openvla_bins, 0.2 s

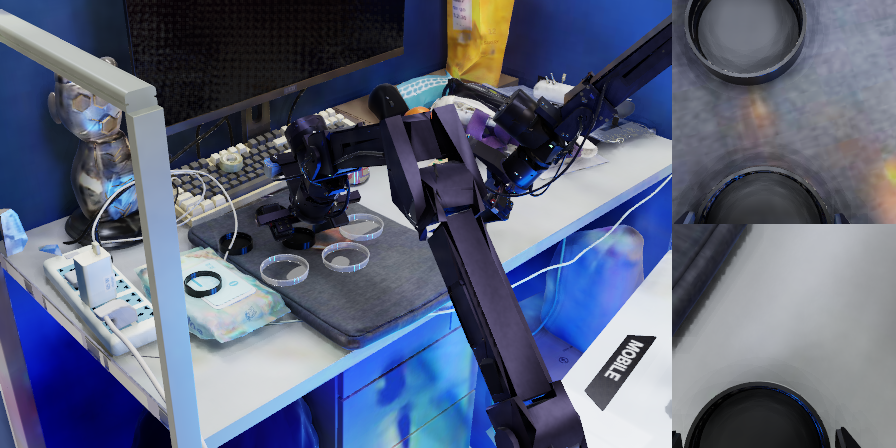R 224 -18 1359, -56 60 57, 31 -48 82, 58. L -59 12 1323, -26 44 86, 89 -23 39, 53. Camera 725, 0 -86 -51

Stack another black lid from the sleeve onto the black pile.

128 128 128 128 128 128 209 128 128 128 129 127 128 139
